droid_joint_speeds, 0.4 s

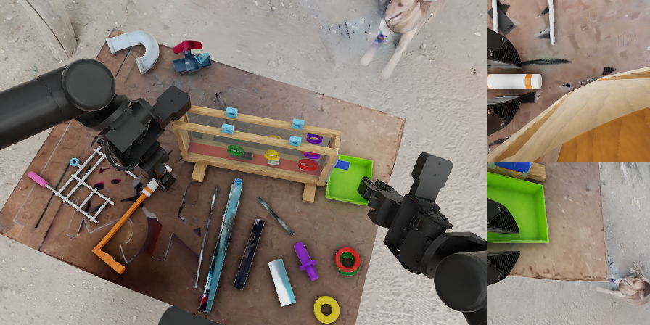R joints -30 -40 50 -93 -80 30 -29, 530 -137 25, 60 28 -75, 17 -96 -22, 21. L joints -50 54 -64 -87 113 70 46, 374 298 18, 1 -1 -100, -26 -97 1, 35. Camera 151 5 845, 37 15 -92, 37 -93 0

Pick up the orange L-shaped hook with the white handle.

[0.00, 0.00, 0.00, 0.00, 0.00, 0.00, 0.00, 0.78, 0.01, 0.01, 0.00, -0.01, -0.01, 0.00, -0.02, 1.00]
